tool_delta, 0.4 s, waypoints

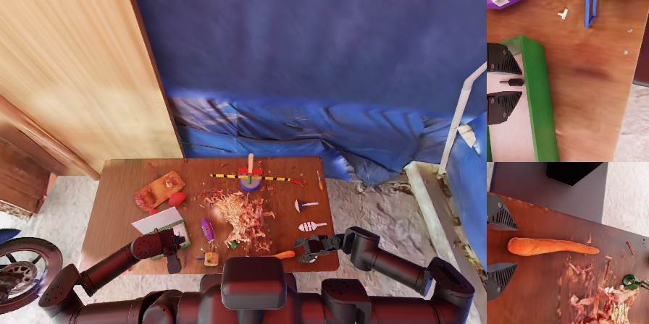R 232 1213 142, -49 87 -9, -18 0 98, 44. L -326 1226 196, -4 96 26, -97 2 -23, 22. Camera 1268, -1 90 44, 100 1 0

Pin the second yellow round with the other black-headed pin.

R500500500500500500501 L504499523498501499499
